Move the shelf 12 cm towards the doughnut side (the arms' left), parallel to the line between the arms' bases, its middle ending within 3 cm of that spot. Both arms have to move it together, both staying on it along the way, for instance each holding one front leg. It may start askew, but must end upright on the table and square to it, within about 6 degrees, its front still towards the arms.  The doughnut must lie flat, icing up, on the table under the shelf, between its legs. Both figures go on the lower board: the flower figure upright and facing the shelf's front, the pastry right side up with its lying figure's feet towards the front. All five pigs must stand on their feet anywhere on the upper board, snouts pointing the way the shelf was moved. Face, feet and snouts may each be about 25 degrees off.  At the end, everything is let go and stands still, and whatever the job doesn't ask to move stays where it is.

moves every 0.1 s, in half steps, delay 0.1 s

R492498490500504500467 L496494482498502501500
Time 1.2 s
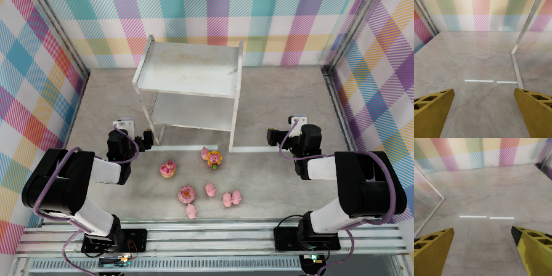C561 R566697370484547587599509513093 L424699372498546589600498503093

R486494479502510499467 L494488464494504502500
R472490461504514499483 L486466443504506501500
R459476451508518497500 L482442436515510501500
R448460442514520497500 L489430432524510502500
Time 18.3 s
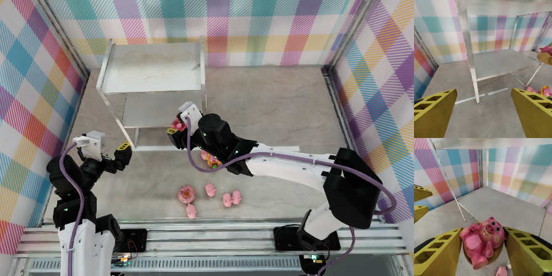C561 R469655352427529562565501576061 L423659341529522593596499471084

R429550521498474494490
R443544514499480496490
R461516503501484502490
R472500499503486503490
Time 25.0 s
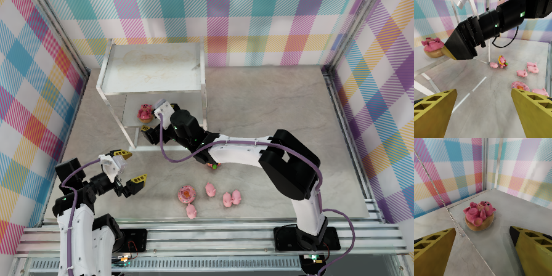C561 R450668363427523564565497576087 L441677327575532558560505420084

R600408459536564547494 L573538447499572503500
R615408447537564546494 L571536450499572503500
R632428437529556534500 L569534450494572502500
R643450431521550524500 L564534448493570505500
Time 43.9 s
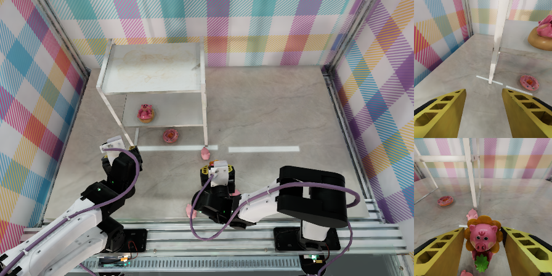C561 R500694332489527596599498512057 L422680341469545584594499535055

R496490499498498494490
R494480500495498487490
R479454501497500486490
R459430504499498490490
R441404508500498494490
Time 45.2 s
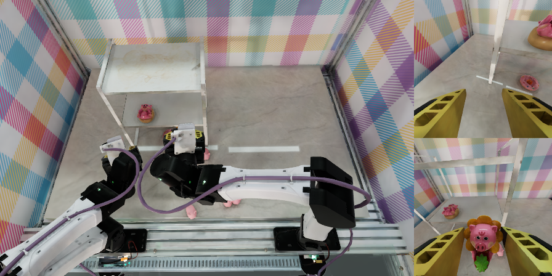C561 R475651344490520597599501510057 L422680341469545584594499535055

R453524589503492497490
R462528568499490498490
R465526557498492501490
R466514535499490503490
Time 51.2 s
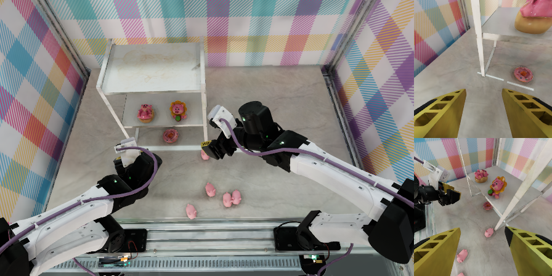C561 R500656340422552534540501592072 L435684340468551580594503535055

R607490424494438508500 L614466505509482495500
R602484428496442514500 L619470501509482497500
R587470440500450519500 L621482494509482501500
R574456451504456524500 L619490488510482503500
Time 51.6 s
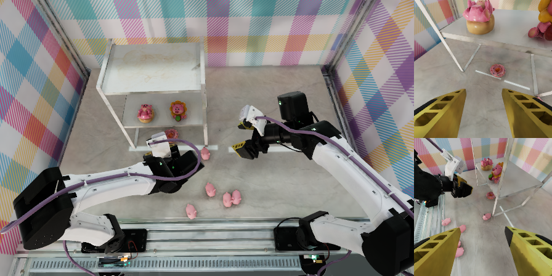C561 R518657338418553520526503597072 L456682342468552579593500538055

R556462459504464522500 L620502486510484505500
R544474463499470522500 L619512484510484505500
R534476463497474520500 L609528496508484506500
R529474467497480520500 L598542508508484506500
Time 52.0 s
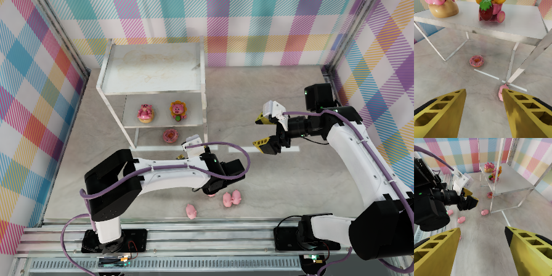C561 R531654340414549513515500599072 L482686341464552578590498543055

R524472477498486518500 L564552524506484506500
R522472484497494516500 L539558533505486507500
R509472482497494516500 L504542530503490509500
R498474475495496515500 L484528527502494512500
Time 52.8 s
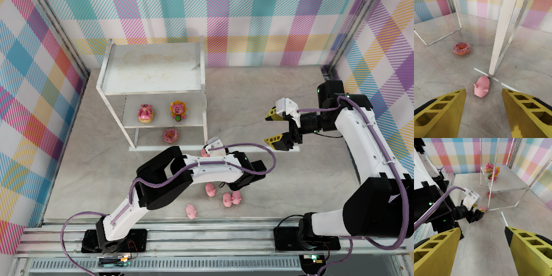C561 R538653341413547511511498599072 L494699346458551575586495551055

R490478478492498513500 L489502504500502513500
R492482484495498510500 L489502504500502513500
R496488489498500507500 L489500504500502513500
R498492494 L488502502500502513500
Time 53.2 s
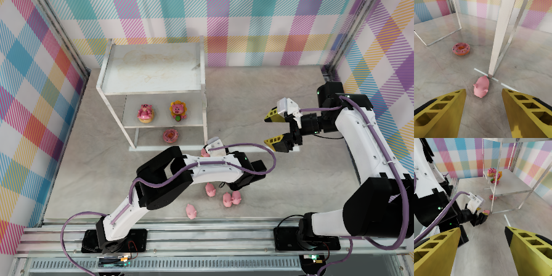C561 R536651339410543508510502600072 L494699347458550576586495551055

R499494496 L490502501500500511500
R501498496 L489502500499500509500
R501498497 L493500498
L497496499
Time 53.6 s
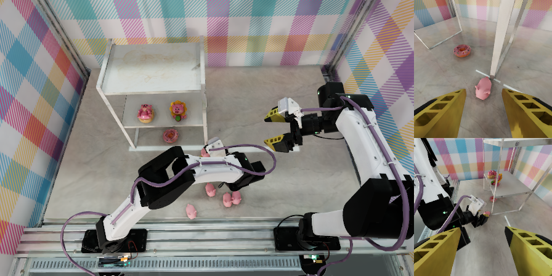C561 R536650339409541508510501600072 L493699347456548576586499550055

L499496498
R500504500
R500504500
R500504500
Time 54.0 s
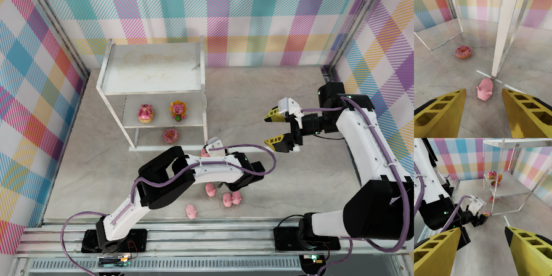C561 R536650339409541509510501600072 L493699347455548576586501550055

R500504500
R500506500 L504498501
R500506500 L503498501
R500506500
R501504502
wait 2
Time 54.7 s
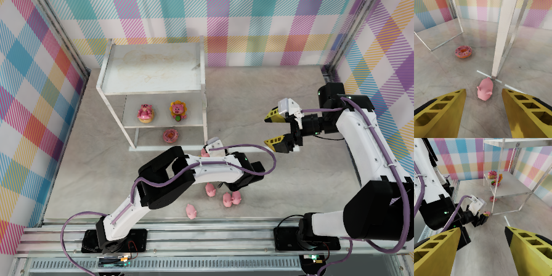C561 R536650338409541508510501600072 L493699347455548576586501550055

L507520525504502492500
L508540548504504488500
L498554554504502492500
L487558549
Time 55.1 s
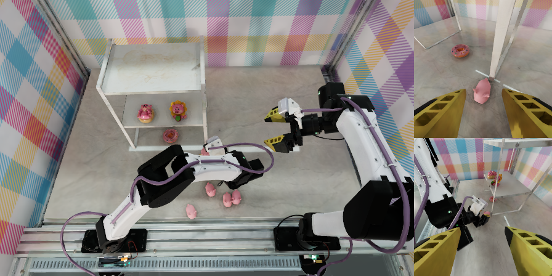C561 R536650339409541509510501599072 L492703351457548576586498551055

L489552529500502500500
L488548515499502504500
L496534506499502504494
L497522503501502502494
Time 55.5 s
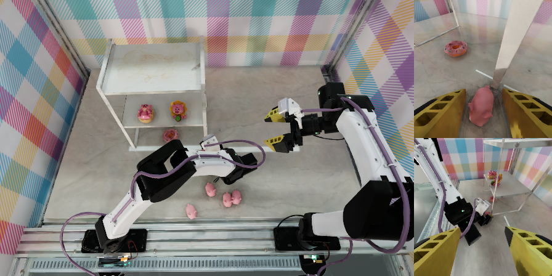C561 R536650339409541509510501599072 L490708355456549575586499551053

L499514503501502502488
L499512503501502502488
L499512503501502502488
L499512503502502499488
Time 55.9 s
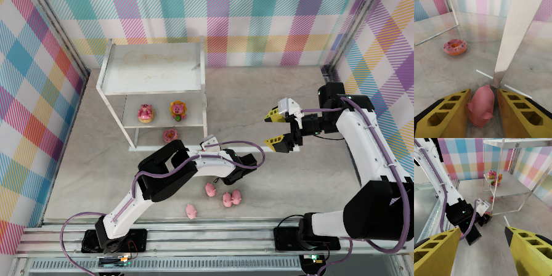C561 R536650339409541509510501599072 L490709355456548576586499551037

L497510503500502500488
L499508503500500500488
L499504503500500500488
L500502500500500500488
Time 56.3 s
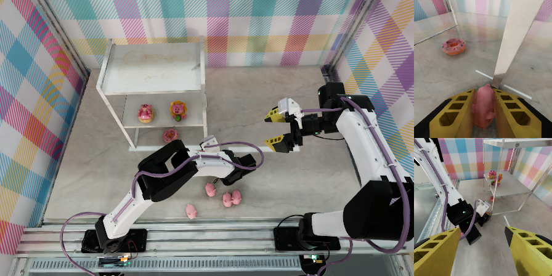C561 R536650339409541509510501599072 L489710355456548576586499550023

L500502500500500500490
L500502500500500500494
L500502500500500500494
L494488496497500503494
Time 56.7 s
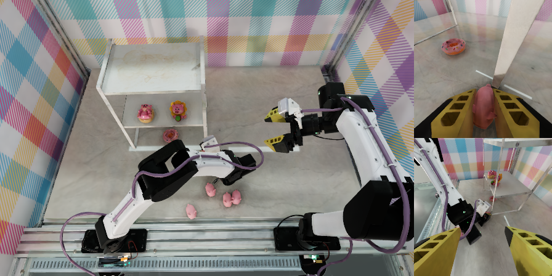C561 R536650339409542509510501599072 L489710355456548576587499550023

L489476493496500508504
L489444487496498508500
L490412482494498508500
L505394485500500500500
L522382490504500488500
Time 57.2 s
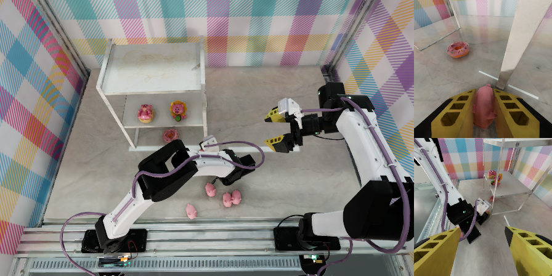C561 R536650339410542509510501599072 L487708354453547575586506550023

L525398493507500483500
L521422493505500485500
L513446489505500490500
L511456488503500490500
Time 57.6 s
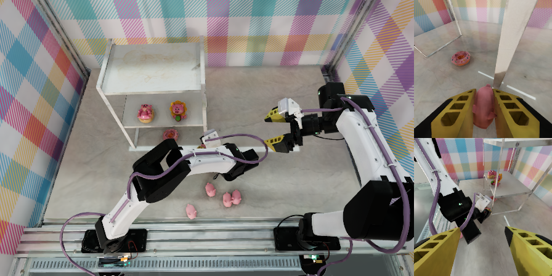C561 R536650339410542509510501599072 L489700355454547575586504551023

L513456489503500490500
L513456489503500490500
L512458492503500490500
L509468495503500490500
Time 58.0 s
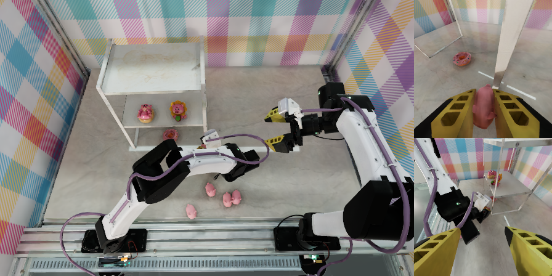C561 R536650339410542509510501599072 L489697354454547575586503550023

L502484499
hold
L500508500
L500508500
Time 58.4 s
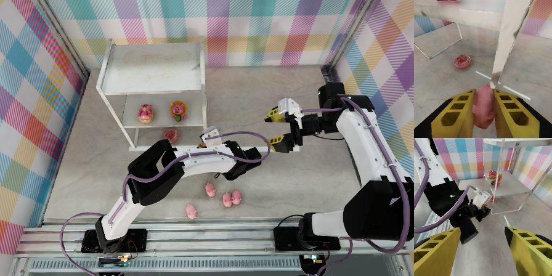C561 R536650339410542509510501599072 L490693353456548576586499551023

L500508500
L500508500
L500508500
L500506500
L500506500
L500506500
L500506500
R507512483501496497500 L499490498496508501508
R512524466502492495500 L499474496491518499500
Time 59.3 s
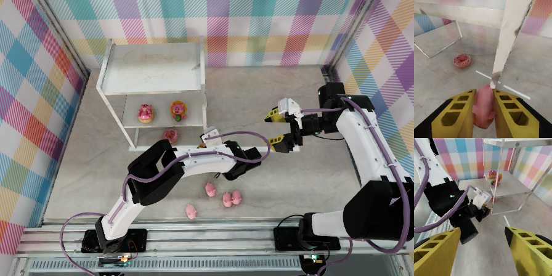C561 R536650339410542509510501600072 L490693353456548576586499550023

R515542452504490492500 L485446488485528499500
R517554445507490491500 L477414483484536497500
R497570442512490492500 L469382479484544497500
R478580442516488492500 L462372475483552500500
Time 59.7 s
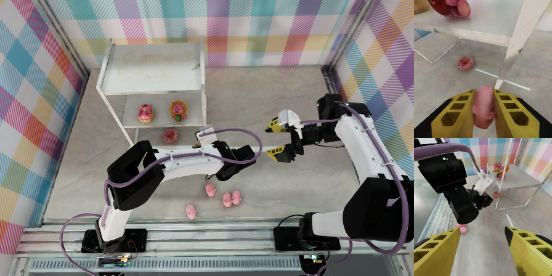C561 R538661331410544504507504600072 L486683350468555577593502537023

R456584448521484493500 L455374475482558504500
R441586457522482496500 L451376481483560506500
R435584466521480499500 L454380491486564507500
R431578473520478502500 L460384495486568507500
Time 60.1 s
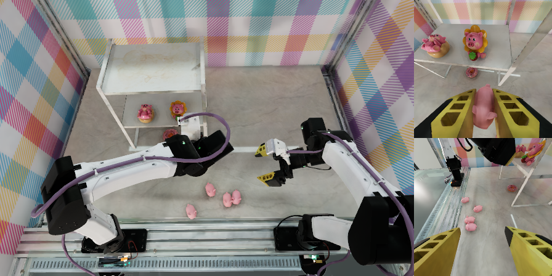C561 R531675319411546495496502600072 L477663346487560579599503515023

R431570478520474503500 L466388501490572508500
R431566478517472505500 L474384505493576505500
R440562485510476503500 L487366517503578497500
R446554491507480502500 L495348527511580490500
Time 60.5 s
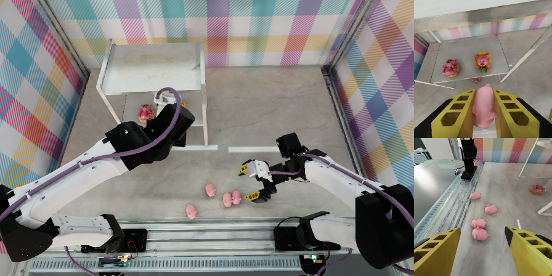C561 R521689310414546480479501598072 L468645347508565575599504487023

R461538497504488501500 L502350542528576484500
R472528493502494499500 L512358551541574479500
R485516499 L518384557547572477500
R491508503 L524386568554572473500
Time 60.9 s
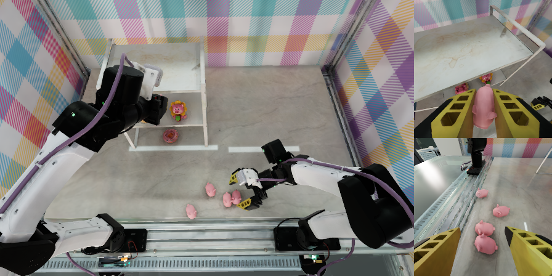C561 R515697305416547472471504595072 L460627356533560573592499460023

R493502509 L529396577551572471500
R494500506 L534412584548572475500
R495500504 L539434592541576477500
R495500504 L538444595539580478500
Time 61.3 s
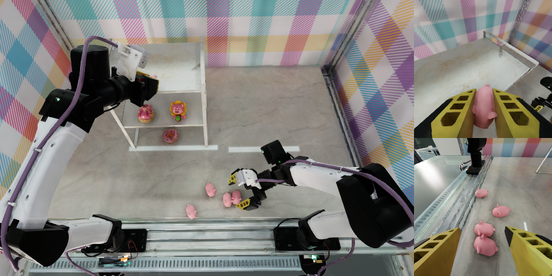C561 R515697306416547473471503596072 L459622370556548567579493439023

R497500503 L536448596536580477500
L534454592534578477500
L540462577531572481500
L543476561524566483500
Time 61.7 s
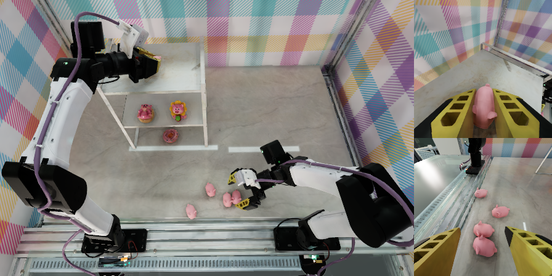C561 R515697307416547474471502596072 L461622387575540552560490421023

L548490534518554490500
L550502521513546495500
L542512506509532501500
L537518504507522508500
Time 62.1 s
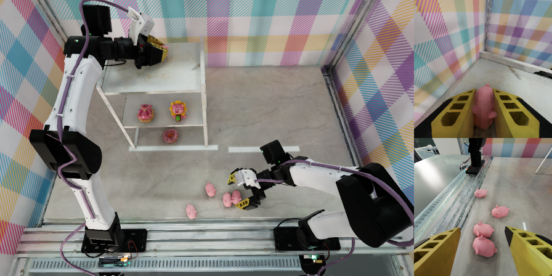C561 R515697307416547474471502596072 L466623397585537537543492410023

L533514497506518506500
L525506504510514505500
L515502507511510502500
L510502509511508500500
